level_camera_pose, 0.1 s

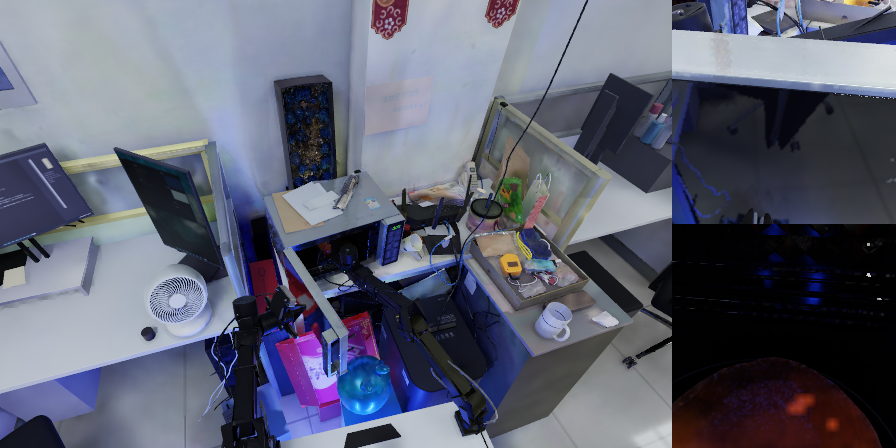R -39 1075 984, -53 17 83, 84 0 54, 70. L -103 944 604, 77 27 58, 61 -2 -79, 4. Camera 1167, 0 70 72, 100 0 0
R490769496447517583584500554070 L474736401577527558561498421004

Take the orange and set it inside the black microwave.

R490769496447517583584500554088 L474736401577527558561498421002
